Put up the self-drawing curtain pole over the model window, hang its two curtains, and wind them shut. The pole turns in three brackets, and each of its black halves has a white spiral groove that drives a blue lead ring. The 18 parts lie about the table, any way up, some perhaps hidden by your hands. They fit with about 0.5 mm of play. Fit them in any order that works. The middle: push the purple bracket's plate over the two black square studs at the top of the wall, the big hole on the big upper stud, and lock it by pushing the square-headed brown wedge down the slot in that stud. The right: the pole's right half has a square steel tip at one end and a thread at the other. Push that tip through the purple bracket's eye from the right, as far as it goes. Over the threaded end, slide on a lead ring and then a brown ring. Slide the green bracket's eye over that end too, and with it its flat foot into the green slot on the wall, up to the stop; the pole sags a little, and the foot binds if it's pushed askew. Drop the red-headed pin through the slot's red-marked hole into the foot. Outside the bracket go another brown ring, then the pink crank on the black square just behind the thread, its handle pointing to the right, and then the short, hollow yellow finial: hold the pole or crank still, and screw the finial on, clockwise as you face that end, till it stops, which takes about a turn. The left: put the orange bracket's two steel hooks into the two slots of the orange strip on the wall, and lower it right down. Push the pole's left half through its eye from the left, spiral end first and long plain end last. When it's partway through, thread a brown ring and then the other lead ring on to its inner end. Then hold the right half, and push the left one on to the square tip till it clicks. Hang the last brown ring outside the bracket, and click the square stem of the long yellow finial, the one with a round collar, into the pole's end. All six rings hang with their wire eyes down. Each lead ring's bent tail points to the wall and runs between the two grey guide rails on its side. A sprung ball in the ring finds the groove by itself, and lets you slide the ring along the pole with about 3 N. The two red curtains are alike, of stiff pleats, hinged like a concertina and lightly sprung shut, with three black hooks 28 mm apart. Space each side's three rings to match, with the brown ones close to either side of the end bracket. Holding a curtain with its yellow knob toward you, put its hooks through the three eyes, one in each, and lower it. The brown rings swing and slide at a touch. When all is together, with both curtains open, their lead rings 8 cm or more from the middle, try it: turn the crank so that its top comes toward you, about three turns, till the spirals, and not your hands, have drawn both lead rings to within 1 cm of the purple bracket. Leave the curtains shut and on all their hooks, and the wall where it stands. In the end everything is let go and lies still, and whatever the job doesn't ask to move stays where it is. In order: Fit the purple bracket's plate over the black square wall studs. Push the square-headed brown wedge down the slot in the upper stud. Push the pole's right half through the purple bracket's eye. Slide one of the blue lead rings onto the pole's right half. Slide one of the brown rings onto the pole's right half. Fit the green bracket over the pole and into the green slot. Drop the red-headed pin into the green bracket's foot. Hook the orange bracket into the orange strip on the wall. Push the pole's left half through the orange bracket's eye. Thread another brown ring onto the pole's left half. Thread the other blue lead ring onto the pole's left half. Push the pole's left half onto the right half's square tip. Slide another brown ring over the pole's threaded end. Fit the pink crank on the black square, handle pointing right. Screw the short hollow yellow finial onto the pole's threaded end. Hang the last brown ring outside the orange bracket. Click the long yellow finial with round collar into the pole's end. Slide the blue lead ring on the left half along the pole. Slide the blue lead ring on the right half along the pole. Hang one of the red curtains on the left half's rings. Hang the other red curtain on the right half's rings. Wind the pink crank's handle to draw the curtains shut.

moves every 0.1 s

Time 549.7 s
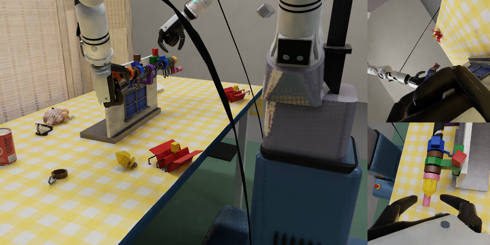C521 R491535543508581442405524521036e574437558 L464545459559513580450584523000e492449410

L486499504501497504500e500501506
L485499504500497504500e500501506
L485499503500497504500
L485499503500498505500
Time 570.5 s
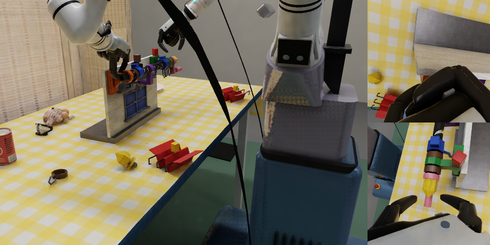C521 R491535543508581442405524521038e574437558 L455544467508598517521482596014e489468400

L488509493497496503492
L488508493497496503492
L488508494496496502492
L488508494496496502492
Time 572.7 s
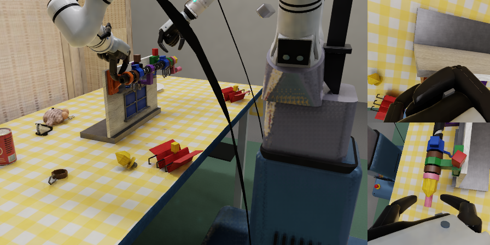C521 R491535543508581442405524521038e574437558 L455545467507598517522482596014e488469400

L488512494497496503492
L488512494496496502492
L488512494496496502492
L488512494496496502492
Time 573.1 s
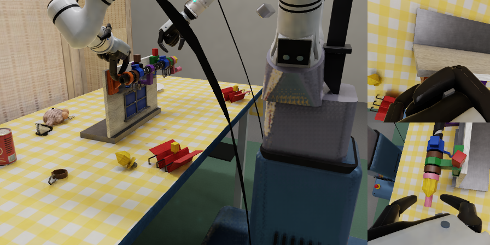C521 R491535543508581442405524521038e574437558 L455545467507598517522481596014e488469400

L488512493496496502492
L488512493496496502492
L488512494496496502492
L488512494496496502492
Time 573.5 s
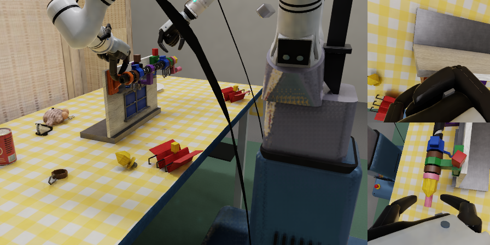C521 R491535543508581442405524521038e574437558 L455545467507598518522481596014e488470400

L488512494496496502492
L488512494495496502492
L488512493495496502492
L488512493496496502492
L488512493496496502492
L488512494496496503492
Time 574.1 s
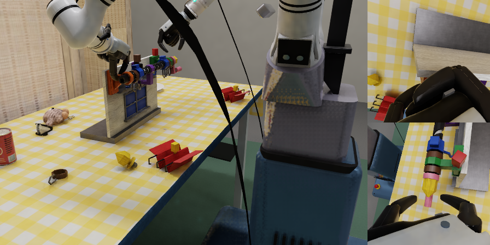C521 R491535543508581442405524521038e574437558 L455545467507598518522481596014e488470400

L488512494496496503492
L488512493495496502492
L488511493496496502514
L488511494497497501507
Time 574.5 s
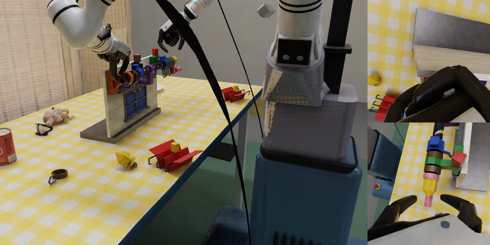C521 R491535543508581442405524521038e574437558 L455545467508598518522481596014e488470400

L488509493496497502517
L488507493496497503515
L490504494497497502509
L490504496498497502500
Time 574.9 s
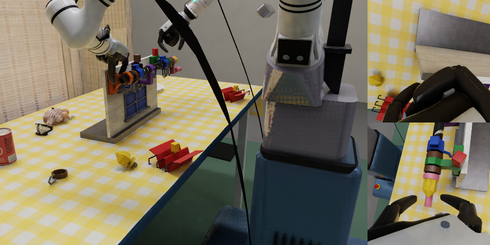C521 R491535543508581442405524521038e574437558 L454546466507598516521483596024e488470400

L490498496498497502500
L490492495498497502500
L488481493498498502500
L487473491498498502500
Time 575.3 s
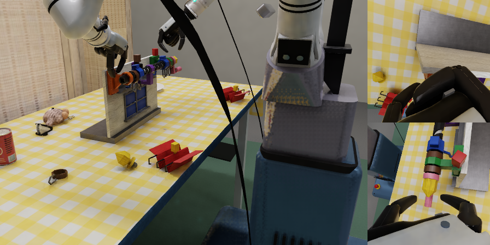C521 R491535543508581442405524521038e574437558 L453539465508598516521483596025e489466399

L488483492498498503500
L492498495498497502500
L494506496498497501500
L492505497498498501500
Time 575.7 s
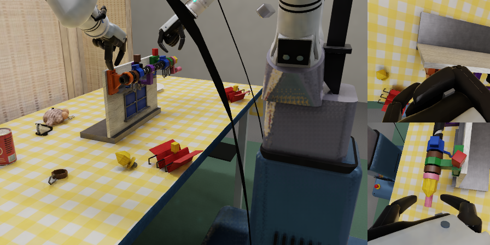C521 R491535543508581442405524521038e574437558 L453536465507598516521482596025e489462399

L491504497498498502500
L492505496498498502500
L492505496498497501500
L492505496498497501500
L492505496498497501500
L491504496498497502500
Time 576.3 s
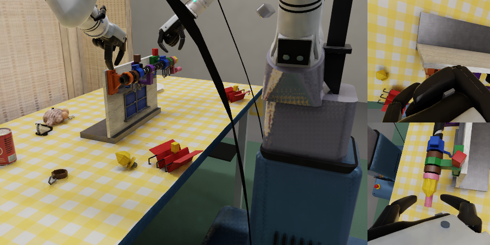C521 R491535543508581442405524521038e574437558 L453536465507598516521482596025e489463399

L491504496498497502500
L491504496498498502500
L491504497498498502500
L492505497498498501500
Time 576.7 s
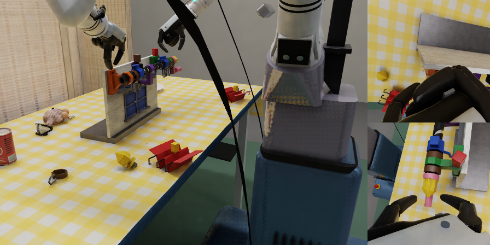C521 R491535543508581442405524521038e574437558 L452535465507598517521482596025e489462399

L493506497498497501500
L493506496498497501500
L492504496498497501500
L491504496498498502500
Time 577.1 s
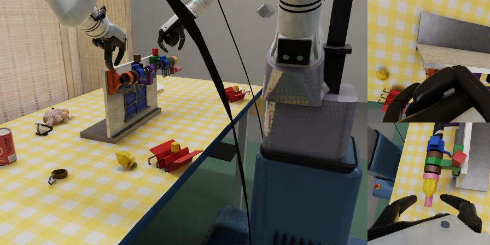C521 R491535543508581442405524521038e574437558 L453536465507598516521482596025e489462399

L491504496498498502500
L492505497498497501500
L493505496498497501500
L492505496498497501500
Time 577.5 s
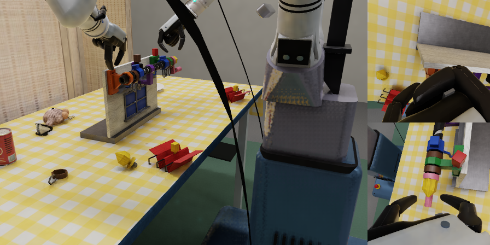C521 R491535543508581442405524521038e574437558 L453536465507598516521482596025e489462399

L491504496498498502500
L491504497498498502500
L493505497498498501500
L493506496498497501500
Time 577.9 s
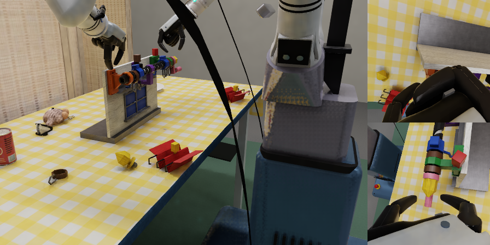C521 R491535543508581442405524521038e574437558 L453536465507598517521482596025e489463399

L493505496498497501500
L491505496498497502500
L491504496498497502500
L491504497498498501500
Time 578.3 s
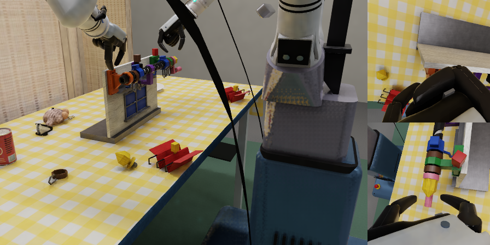C521 R491535543508581442405524521038e574437558 L453536465507598516521482596025e489462399

L491504497498498502500
L492506497498498502500
L493505496498497501500
L492505496498497501500
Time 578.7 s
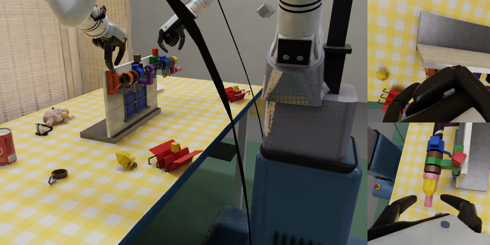C521 R491535543508581442405524521038e574437558 L453536465507598516521482596025e489463399

L491505496498497502500
L491504496498497502500
L491504496498497501500
L491504497498498502500
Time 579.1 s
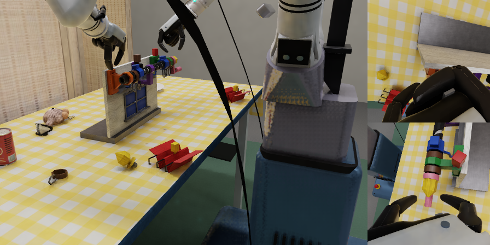C521 R491535543508581442405524521038e574437558 L453536465507598516521483596025e489462399

L492505497498498502500
L493505497498498501500
L493505497498498501500
L492505497498498502500
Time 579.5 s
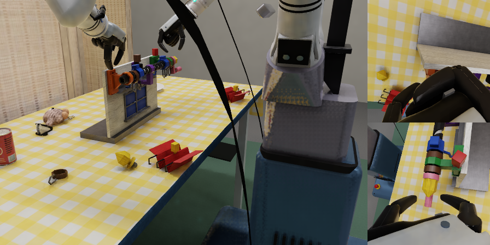C521 R491535543508581442405524521038e574437558 L453536465507598516521482596025e489462399

L492505496498498502500
L493505496498497501500
L508505494496502502505
L521505491494506504505
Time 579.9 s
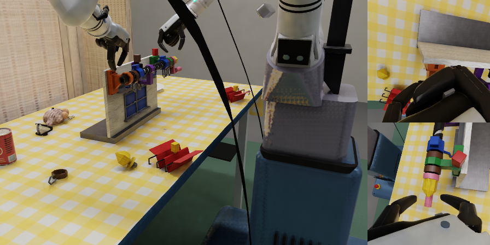C521 R491535543508581442405524521038e574437558 L457536464506599515526484595026e490460399

L527505490493508504500
L513504492494504503500
L510514493497506506500
L514524492498511509500
